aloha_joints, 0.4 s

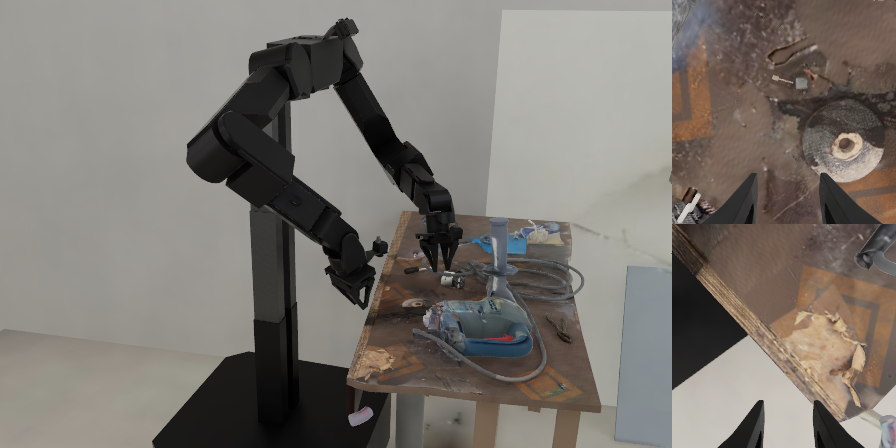R joints -14 76 64 -104 -45 13 29, 351 -360 132, 20 25 -95, 81 -58 1, 27. L joints 30 -10 -66 83 33 8 -69, 482 -51 103, 18 -26 -95, -80 -61 2, 33. Torso joints 17. Base. Camera 692 -1631 792, -28 90 -34, 95 30 0
[0.521, -0.182, -1.155, 1.445, 0.573, 0.137, -1.197, 0.33, -0.251, 1.323, 1.118, -1.810, -0.779, 0.227, 0.500, 0.27, 0.017, 0.000, 0.000, 0.000]

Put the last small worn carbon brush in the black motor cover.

[0.523, -0.049, -1.179, 1.205, 0.548, 0.134, -1.055, 0.34, -0.218, 1.384, 1.118, -1.746, -0.811, 0.262, 0.372, 0.29, 0.017, 0.000, 0.000, -0.001]
